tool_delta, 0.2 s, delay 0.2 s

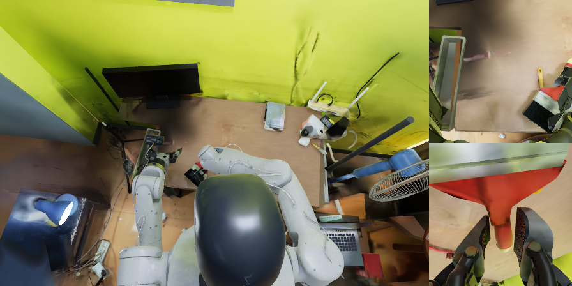R -46 1298 372, -8 97 23, -72 -21 66, 25. L -223 1075 369, 11 57 81, 99 -2 -12, 121. Camera 1359, -1 94 34, 100 1 0

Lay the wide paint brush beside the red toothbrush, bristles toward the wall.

R497490499506493535475 L500500500
